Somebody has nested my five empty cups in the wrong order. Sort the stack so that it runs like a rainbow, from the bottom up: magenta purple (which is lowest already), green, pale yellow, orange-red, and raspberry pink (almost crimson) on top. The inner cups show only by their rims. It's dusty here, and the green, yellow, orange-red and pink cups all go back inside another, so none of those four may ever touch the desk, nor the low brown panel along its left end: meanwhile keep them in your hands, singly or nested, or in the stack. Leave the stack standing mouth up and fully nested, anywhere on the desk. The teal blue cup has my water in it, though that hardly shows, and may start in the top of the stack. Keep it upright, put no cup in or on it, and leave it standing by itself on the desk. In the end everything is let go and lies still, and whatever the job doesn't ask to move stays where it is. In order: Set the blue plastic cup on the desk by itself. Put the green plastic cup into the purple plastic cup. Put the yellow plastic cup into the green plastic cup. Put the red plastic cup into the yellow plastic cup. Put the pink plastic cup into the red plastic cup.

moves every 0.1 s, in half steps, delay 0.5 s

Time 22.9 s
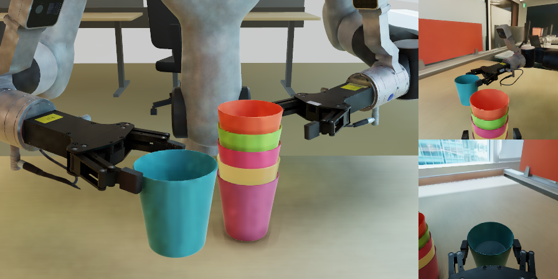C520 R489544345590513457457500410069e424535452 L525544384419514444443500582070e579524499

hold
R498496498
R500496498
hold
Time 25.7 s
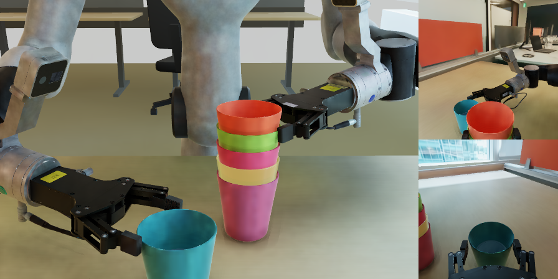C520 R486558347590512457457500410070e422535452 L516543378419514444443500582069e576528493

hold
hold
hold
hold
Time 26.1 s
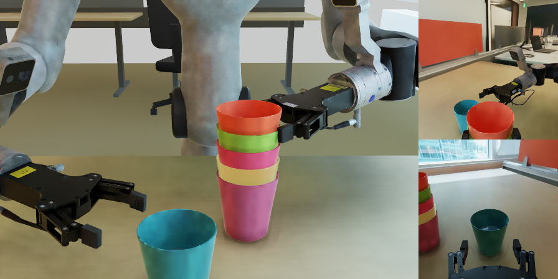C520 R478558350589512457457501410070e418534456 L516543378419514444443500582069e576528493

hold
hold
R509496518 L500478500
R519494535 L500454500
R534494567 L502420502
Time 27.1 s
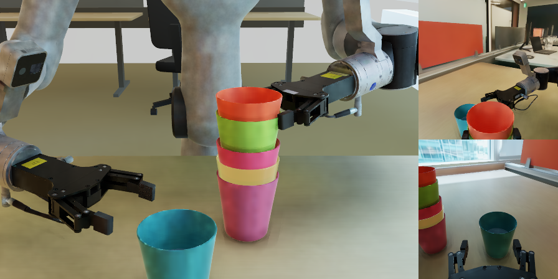C520 R481557355590512457457500410070e416533462 L516536377419514444443499582069e577527494

R547494540 L578528553
R544500513 L557546538
R526498499 L531552521e523474519
R508496498 L510552508e526482505
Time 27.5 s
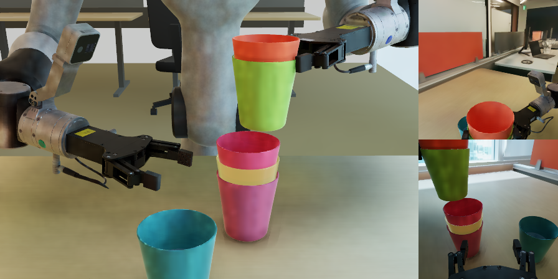C520 R491554374589513457457500410070e417532478 L522522382418513444443500582069e579525497

L500532506
L500508502
hold
hold
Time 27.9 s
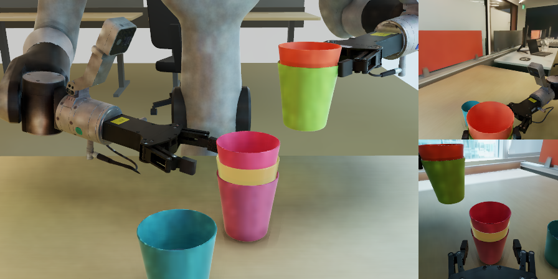C520 R500553382590514458458501409070e419531485 L536528391419514443443500582069e581517507

R514500492
R526500485
R531498483
R530500485
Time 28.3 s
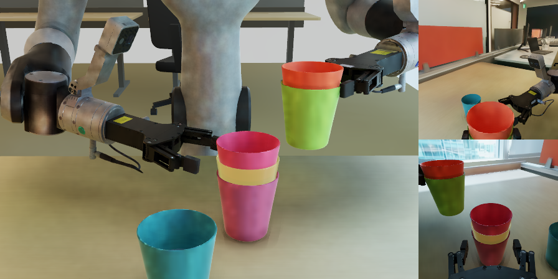C520 R500553381590514458458501409070e420531484 L536533392419514444443500582069e584515507

R524500489
R518500491
R512500494
R510500496
R506502500500500500490
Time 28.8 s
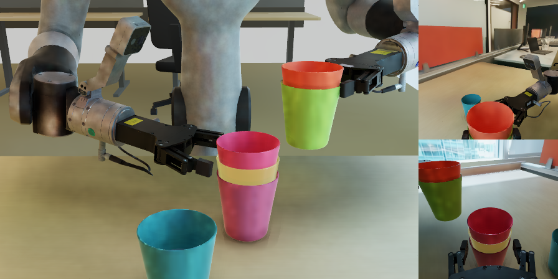C520 R505553379590514458457501410070e422533482 L536533392419514444443500582069e584515507

R502502500500500500490
R500502500500500500491
R500502500500500500491
R500502500500500500491
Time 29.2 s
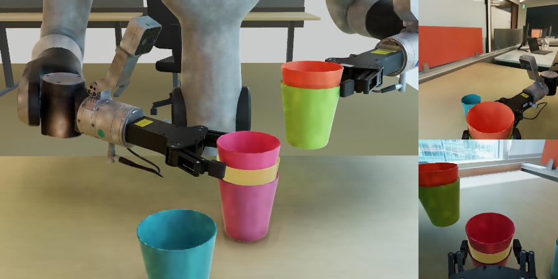C520 R508553377590514458458501409070e424534480 L536533392419514444443500582069e584515507

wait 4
R502478502
R500454502
R496416500
R494396500
R468412515
R441438528
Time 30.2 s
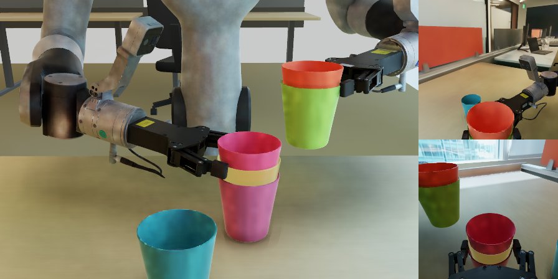C520 R508553377590514458457501409069e424534479 L536533392419514444443500582069e584515507

R415466543
R402476551
R419488543
R445492530
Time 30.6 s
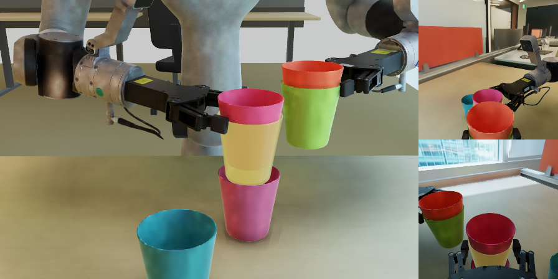C520 R507537377590514458457501410069e421533481 L536533392419514444443500582069e584515507

R475494517
R492498508
R500496506
R502496504
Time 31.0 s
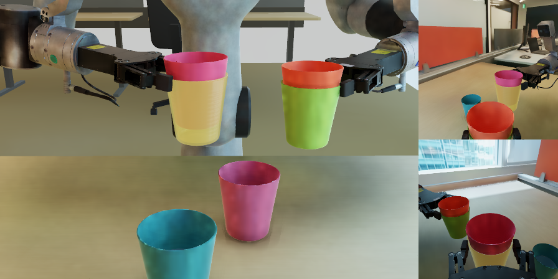C520 R491529385590513457457501410069e414527489 L536533392419514444443500582069e584515507

R502496504
R502496504
R502496504
hold
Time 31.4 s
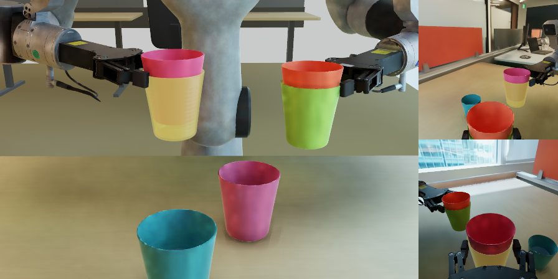C520 R485528387589514457457501410069e412523494 L536533392419514444443500582069e584515507

hold
hold
L484500491
L467500479
L443498462
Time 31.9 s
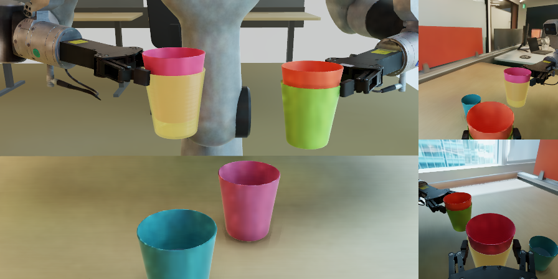C520 R486528388590514458457500410069e412523494 L536533392419514444443500582069e584515507

L426496450498502502490
L422498451
L428506454498500504490
L453532470
L475556485
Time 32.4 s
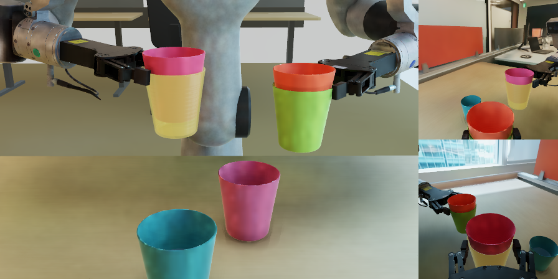C520 R486528388590514458457500410069e412523494 L532533389419515443443500582069e583518505

L492570494
L496572498
L498554498
L498536498
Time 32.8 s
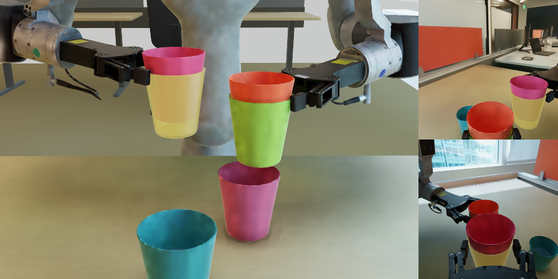C520 R486528388590514458457500410069e412523494 L518535380418513444443500582068e580525496

L498522498
L496516500
L496506500500502500514
hold
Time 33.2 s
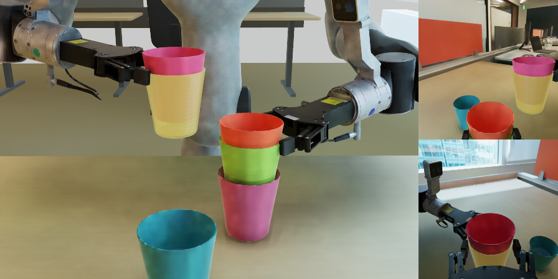C520 R486528388590514458457500410069e412523494 L516548378418512443443500582068e578527493

hold
hold
hold
L516498513
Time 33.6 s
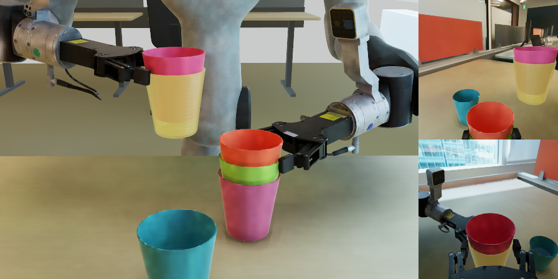C520 R486528388590514458457500410069e412523494 L516552378418512443443500582069e577528493

L533492525502500498500
L539482525
L533472523
L518482513
L506498506
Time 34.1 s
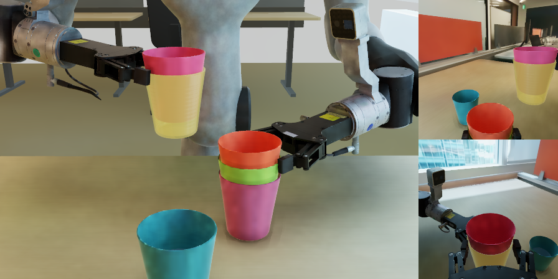C520 R486528388590514458457500410069e412523494 L517552379418512444444500583069e578528493

hold
hold
L488502492
L475502483
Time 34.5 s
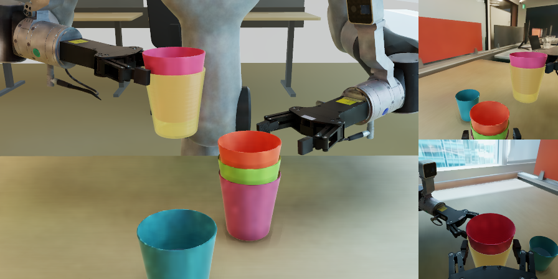C520 R486528388590514458457500410069e412523494 L523548383418513444443500582069e581524497

L471498477
L473498479
L479498483
L484500487
L490500490
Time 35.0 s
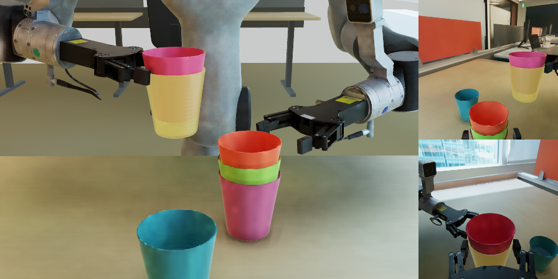C520 R486528388590514458457500410069e412523494 L522548382418514444444500583069e581524497

L492500494
L496500496500498498490
L498500498500498498490
L500500498500500500492
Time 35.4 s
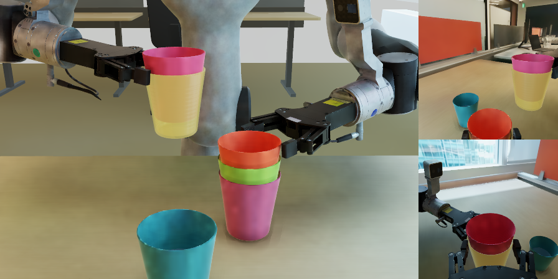C520 R486528388590514458457500410069e412523494 L517548379418514444444500583069e579527494

L500502498500500500492
L500502500500500500492
hold
hold
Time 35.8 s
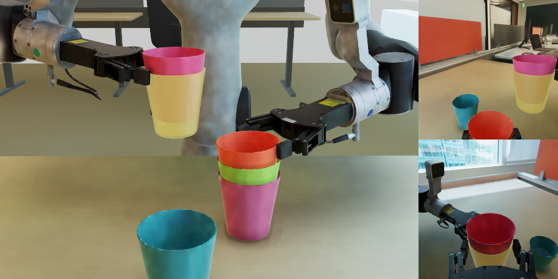C520 R486528388590514458457500410069e412523494 L516548378418514444443500582069e578527493

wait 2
L500476500
L500452500
L502416500
L504398502
L529414519
L551440536
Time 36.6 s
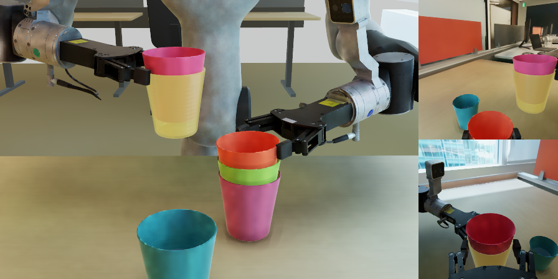C520 R486528388590514458457500410069e412523494 L516547378418514444443500582068e578527493

L576466553
L590476563
L574488550
L551492534
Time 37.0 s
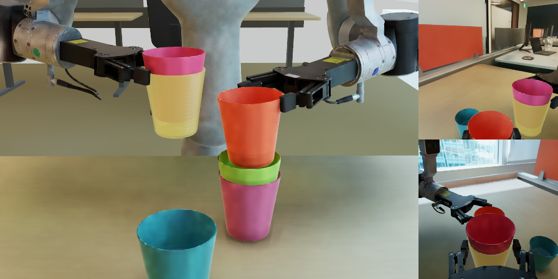C520 R486528388590514458457500410069e412523494 L517531379418514444443500582068e580526495

L525492517
L506496506e512488506
L498496502e512492502
hold
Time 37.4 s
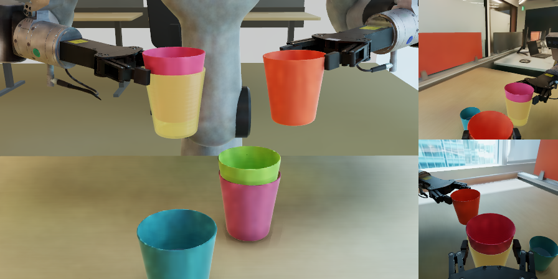C520 R486528388590514458457500410069e412523494 L532524389418513444443500582068e584518504

hold
hold
hold
hold
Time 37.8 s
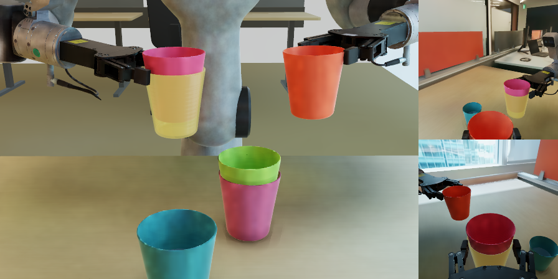C520 R486528388590514458457500410069e412523494 L537523392419514444443500582068e585514508

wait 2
R518500491
R535500483
R561498468496502498490
R581496459
R585498461
R579500463496500498490
R551528474
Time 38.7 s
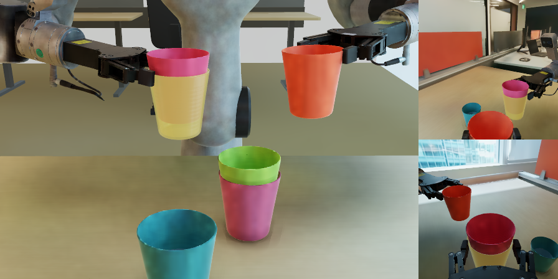C520 R488528387590514458458501409069e413525492 L536523392418514444443500582068e586514508

R528552485
R510572492
R504572496
R502556498
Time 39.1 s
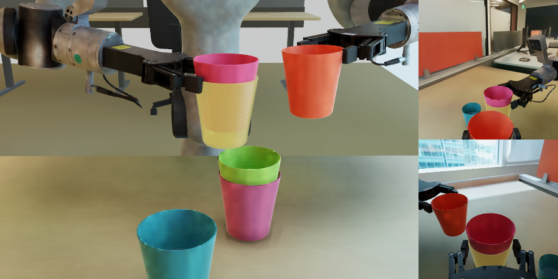C520 R503529380590513458457499410069e418531484 L536523392418514444443500582068e586514508

R502538498
R502522498
R502516498
R502508496500502500514
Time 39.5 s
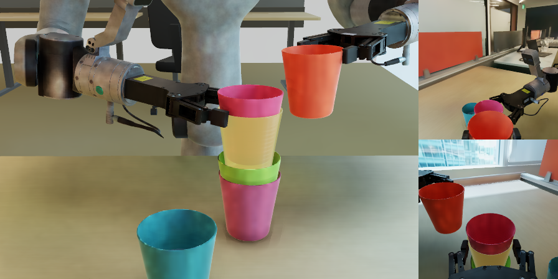C520 R508540378590512458458498409069e421533480 L536523392418514444443500582068e586514508

R502504496
hold
hold
hold
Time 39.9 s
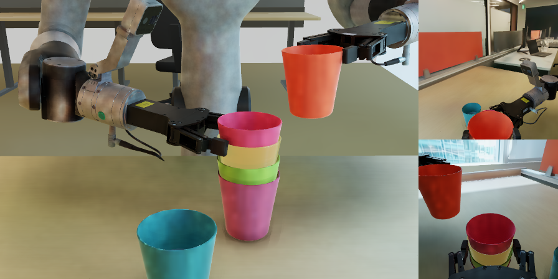C520 R508547378590512458458498409069e422533481 L536523392418514444443500582068e586514508

R480496507
R461490517502500500500
R457482521504498502500
R463474519504498502500
R478482511
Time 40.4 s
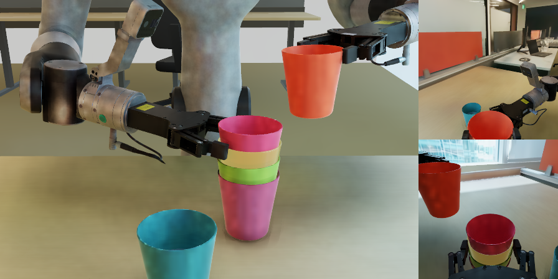C520 R508547378590512457457498410069e422533481 L536523392418514444443500582068e586514508

R492498506
R498502504
hold
hold
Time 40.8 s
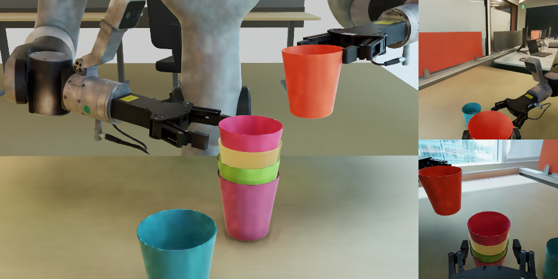C520 R502544380589513457457500410069e419531484 L536523392418514444443500582068e586514508

hold
hold
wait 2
R514498496
R530498489
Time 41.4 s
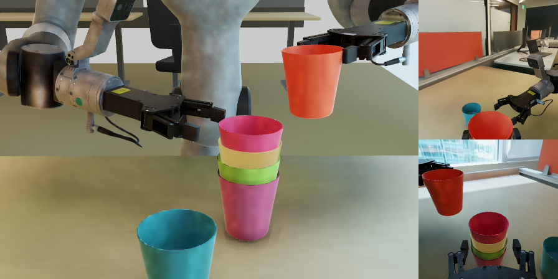C520 R500543381590513458457500410069e417530485 L536523392418514444443500582068e586514508

R536498485
R531496483
R524498485
R520498487
R514500492
R510498494
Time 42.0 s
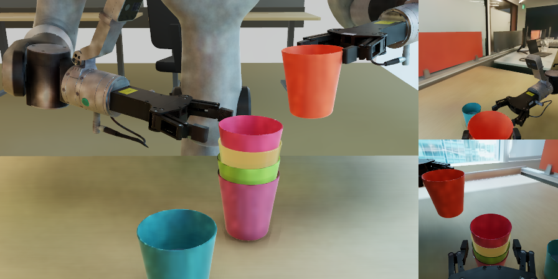C520 R504543380590514458458500409069e419531483 L536523392418514444443500582068e586514508

R506500494500502500490
R504500496500502500490
R502500498500502500493
R502500498500502500494
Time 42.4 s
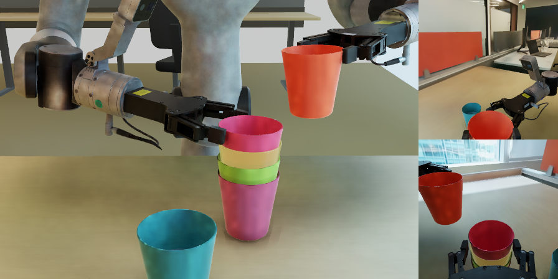C520 R508543378590514458458500409069e421533481 L536523392418514444443500582068e586514508

R502500498500502500494
R502500498500500502504
hold
hold
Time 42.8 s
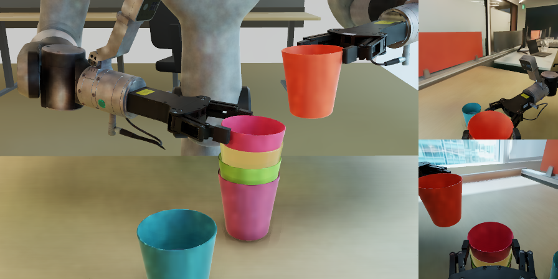C520 R509543378590513458458500409066e422533480 L536523392418514444443500582068e586514508

hold
hold
R500476500
R500454500
R496418498
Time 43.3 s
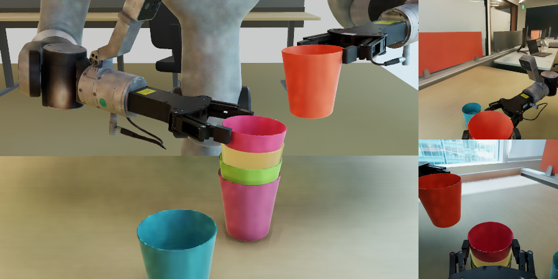C520 R509543378590514458457500410066e422533480 L536523392418514444443500582068e586514508

R494396498
R468410513
R441438526
R415468541
R402476547
R419490539
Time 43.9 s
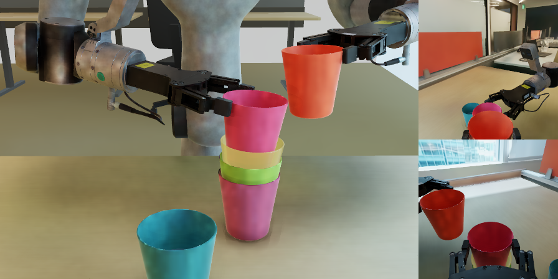C520 R509532378589515458457501410066e420533480 L536523392418514444443500582068e586514508

R443496528
R472498515
R492500506
R500498504
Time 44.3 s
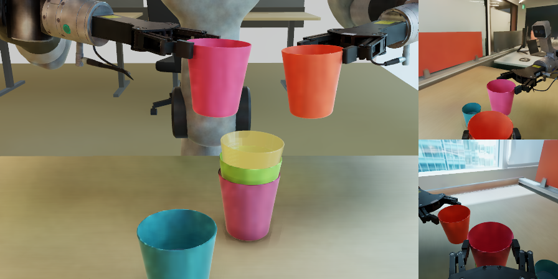C520 R496519384590513458458500409066e415529485 L536523392418514444443500582068e586514508

hold
hold
L484500489500500502490
L469500479500500504490
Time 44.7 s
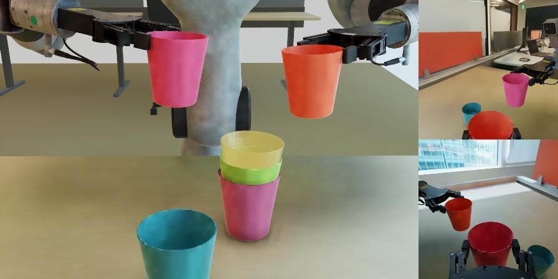C520 R486518388589514457457500410066e412524492 L536523392418514444443500582068e586514508

L447498462500500506490
L430500448500500508490
L426502448498502508490
L432508452498500508490
L457534469
L479558485
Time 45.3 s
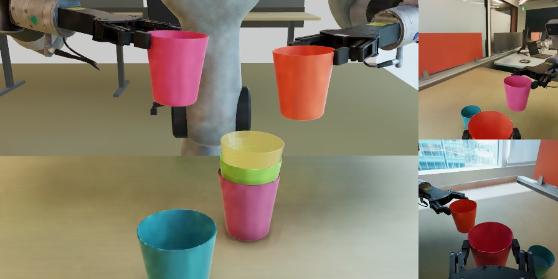C520 R486518388590514458457500410066e412524493 L532523389418513444443499582068e585517505

L494570494
L498568496
L498552498
L498536500
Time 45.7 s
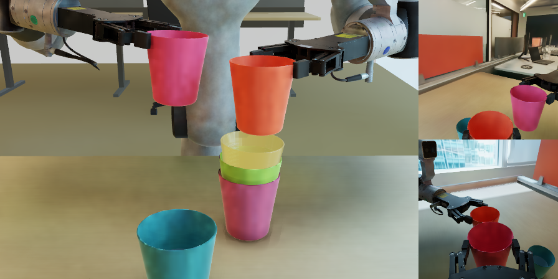C520 R486517388590514458457500410066e411524493 L519525380418509444443497582068e582524496

L498522500
L500514500
R514500494500500498500 L500506500498502500514
R528500487
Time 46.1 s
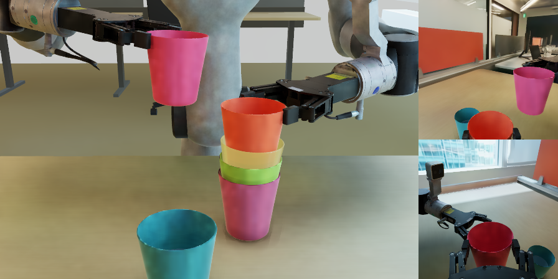C520 R486517388590514458457500410066e411524493 L517538378418508443443497582068e580526494

R553502472500502496500
R573500464
R577496461498500494500 L516500511
R573494464498500494500 L533500523
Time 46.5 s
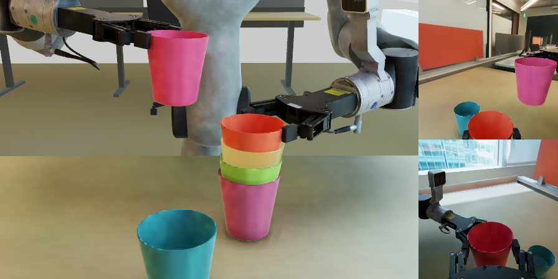C520 R487518388590514458458500409066e412524492 L517543378418508443443496582068e579527494

R555496472 L559502540
R541494479498500496500 L576502551
R520498485 L564506544
R506498494 L545506532
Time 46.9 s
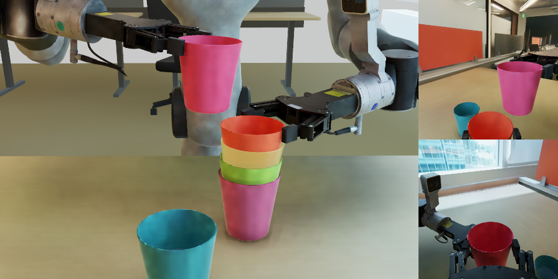C520 R498519384590513458457501409066e415529485 L517542379418507444444497582069e580526494

R502500496 L523502517
R502500496 L508504506
hold
R500500496
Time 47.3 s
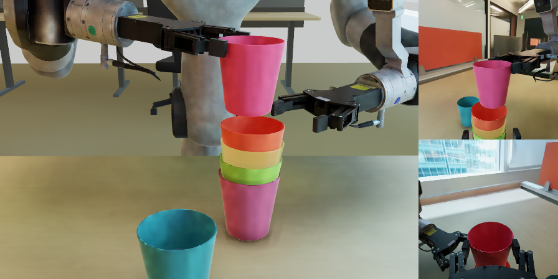C520 R508518379590510458458502409066e420533478 L529542387417507444444497583069e584521500

hold
hold
hold
hold
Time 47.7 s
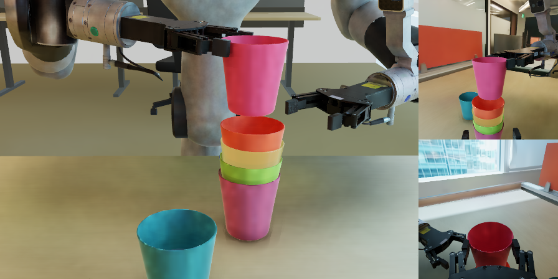C520 R508518379590510458458502409066e420533477 L533543390418508444444497583069e585518503

R500520500
R500542500498502498500
R498570502
R500586502500500498500
R500570502
R500550504
R502528506
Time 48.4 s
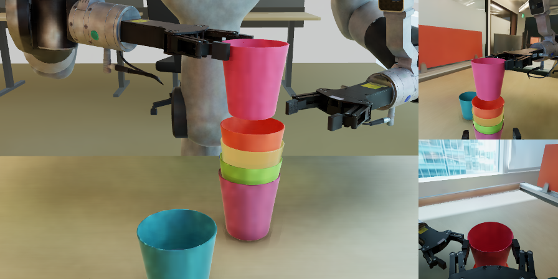C520 R508520378590509457457500410066e421533478 L533543390418508444444497583069e585518503

R502520506
R502508504502498500514
R500504504
R502500504
